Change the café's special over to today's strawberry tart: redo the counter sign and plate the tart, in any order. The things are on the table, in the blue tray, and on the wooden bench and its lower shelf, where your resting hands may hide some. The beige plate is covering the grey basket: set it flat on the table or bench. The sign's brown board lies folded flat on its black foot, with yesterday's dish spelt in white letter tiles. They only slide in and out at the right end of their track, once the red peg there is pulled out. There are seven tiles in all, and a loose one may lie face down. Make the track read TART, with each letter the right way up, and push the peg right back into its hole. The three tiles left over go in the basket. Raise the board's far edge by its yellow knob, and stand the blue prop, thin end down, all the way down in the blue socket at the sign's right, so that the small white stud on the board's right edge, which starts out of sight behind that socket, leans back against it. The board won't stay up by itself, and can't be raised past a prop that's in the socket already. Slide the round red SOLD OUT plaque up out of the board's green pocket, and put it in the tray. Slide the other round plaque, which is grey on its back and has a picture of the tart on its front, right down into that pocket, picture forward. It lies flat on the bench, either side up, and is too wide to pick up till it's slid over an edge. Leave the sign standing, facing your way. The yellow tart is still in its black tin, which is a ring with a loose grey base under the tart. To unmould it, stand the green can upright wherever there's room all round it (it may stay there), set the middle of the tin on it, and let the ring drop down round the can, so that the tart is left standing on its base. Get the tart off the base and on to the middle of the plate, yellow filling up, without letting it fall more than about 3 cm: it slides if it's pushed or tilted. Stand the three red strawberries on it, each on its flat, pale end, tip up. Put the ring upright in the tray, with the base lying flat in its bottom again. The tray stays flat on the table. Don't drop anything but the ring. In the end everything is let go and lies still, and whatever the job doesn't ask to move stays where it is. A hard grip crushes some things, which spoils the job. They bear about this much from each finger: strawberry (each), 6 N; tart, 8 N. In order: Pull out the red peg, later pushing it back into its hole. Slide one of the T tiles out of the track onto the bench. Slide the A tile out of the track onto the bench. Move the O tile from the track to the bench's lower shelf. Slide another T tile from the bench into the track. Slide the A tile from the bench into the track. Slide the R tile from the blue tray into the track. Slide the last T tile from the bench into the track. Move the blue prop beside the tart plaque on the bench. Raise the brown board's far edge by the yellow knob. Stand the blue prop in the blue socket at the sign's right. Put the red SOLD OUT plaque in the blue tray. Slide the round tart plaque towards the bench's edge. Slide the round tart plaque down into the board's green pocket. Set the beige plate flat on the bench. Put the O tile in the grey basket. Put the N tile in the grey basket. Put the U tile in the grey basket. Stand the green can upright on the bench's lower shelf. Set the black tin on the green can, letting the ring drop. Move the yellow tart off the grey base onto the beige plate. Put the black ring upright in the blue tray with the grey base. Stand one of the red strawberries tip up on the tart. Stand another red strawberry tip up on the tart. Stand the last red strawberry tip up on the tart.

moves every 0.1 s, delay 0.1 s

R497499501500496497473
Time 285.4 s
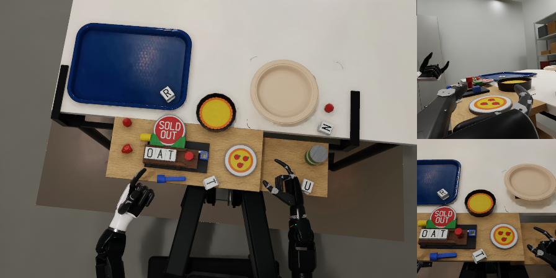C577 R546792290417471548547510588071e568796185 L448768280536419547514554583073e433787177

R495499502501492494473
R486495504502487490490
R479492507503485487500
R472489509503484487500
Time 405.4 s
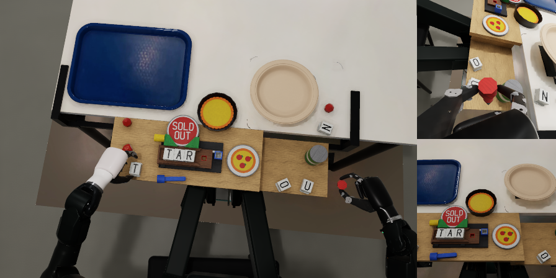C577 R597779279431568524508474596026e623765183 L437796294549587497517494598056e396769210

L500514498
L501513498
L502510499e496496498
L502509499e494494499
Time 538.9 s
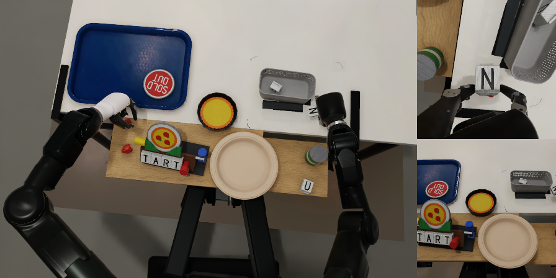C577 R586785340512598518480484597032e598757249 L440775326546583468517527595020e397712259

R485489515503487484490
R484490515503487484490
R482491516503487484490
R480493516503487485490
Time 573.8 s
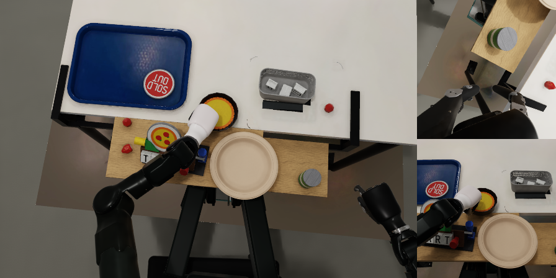C577 R609780272486594531461466585018e637738177 L496797329507599509557489581000e432759263

L518470493502507499500
Re503489502 L527476488502509499500
Re504488503 L527483487501508499500
L529488485501508499500
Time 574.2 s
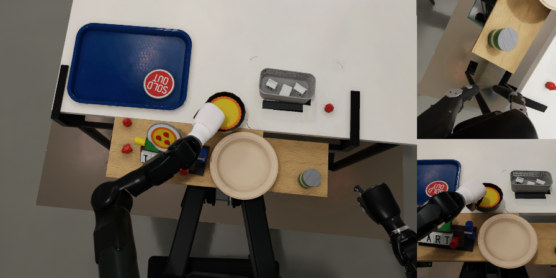C577 R609781272486594530461466586018e637737177 L501788327508599510563487577000e433756266

L533491482501509500500
L533492481501509500500
L534493481501509500500
L534495481501508500500
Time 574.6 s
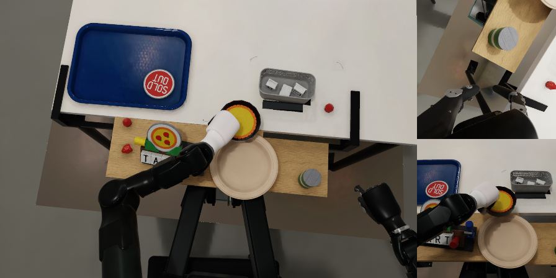C577 R609780272486594531460466586018e638735178 L512787320508599509571488570000e438756267

Re502491502 L532496482501508499500
Re503491503 L534497481501508499500
L534499481501508500500
L533498482500507500500
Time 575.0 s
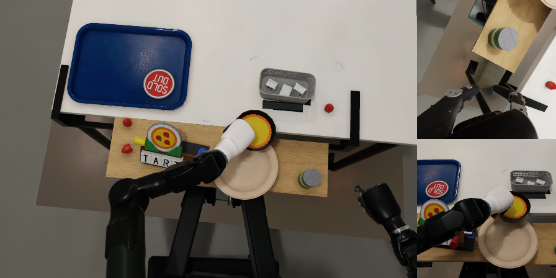C577 R609780272486594531460466586018e638733178 L525787312509599508578488562000e445757268

L533499482500507499500
L534500482501508499500
L531501482501507500500
L533501481501508500500
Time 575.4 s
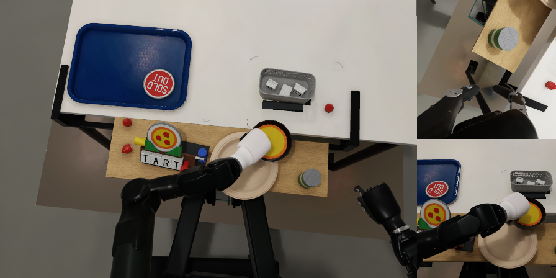C577 R609780272486594531460466586018e638733178 L536789305509599506583489555000e453758268

Re502493502 L535501481501508499500
Re502493502 L533501482501508499500
L533502481500508499500
L534503481501508499500
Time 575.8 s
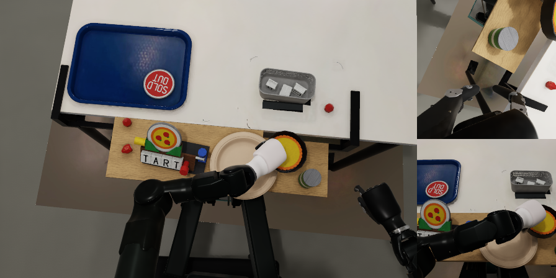C577 R609780272486594530460466586018e639731179 L547790298509599505588489547000e462759267

L532503481501507499500
L531504481500508499500
L529505483500508499500
L525504486501507499500
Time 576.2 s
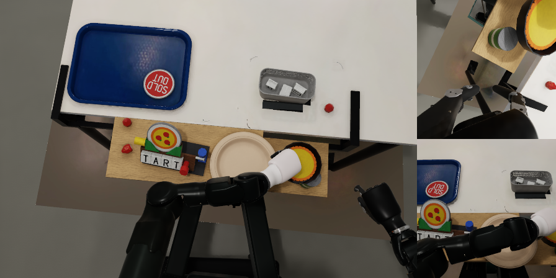C577 R609780272486594531460466585018e639731179 L557793292510599504591489539000e468759266

L517501491501504500500
L514501493501504500500
Re501494502 L513502494501504499500
Re502494502 L512502494501504499500
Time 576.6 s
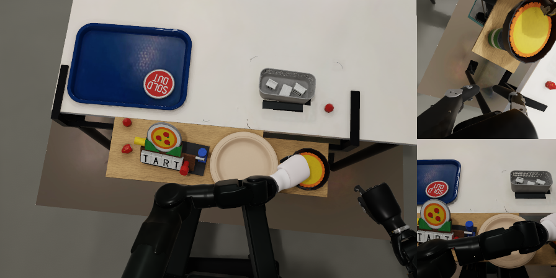C577 R609780272486594531461466585018e639731179 L563795288510599504593489534000e473759265

L510502495500503499500
L509501496500503499500
L507499497e504493504
L506500497501503500500e503492505
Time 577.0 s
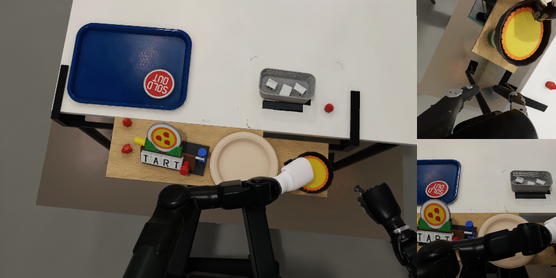C577 R609780272486594531460466586018e639730179 L566797286511599503595489530000e476759264

L506501499501503500500
L506503499501503499500
L505501498
L503499498
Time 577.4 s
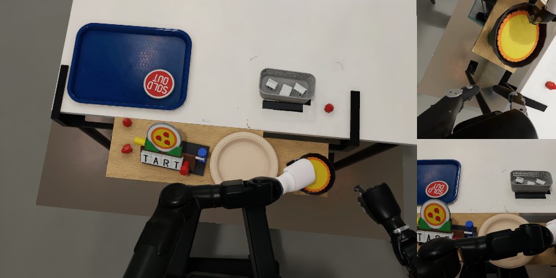C577 R609780272486594531460466585018e639730179 L567798286511599504595489528000e476757265

L502499499
L502498500
L502498500
L502498499
L501499500
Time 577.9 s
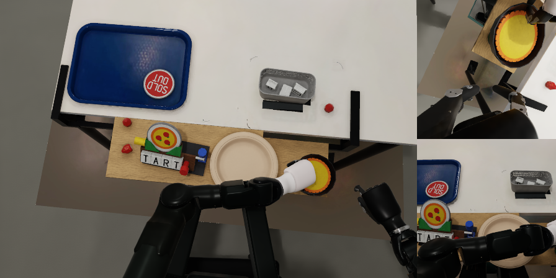C577 R609780272486594531461466585018e639730179 L567798286511599504596489527000e477757265

hold
hold
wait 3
L501504499499500499500
L502507499498500498500
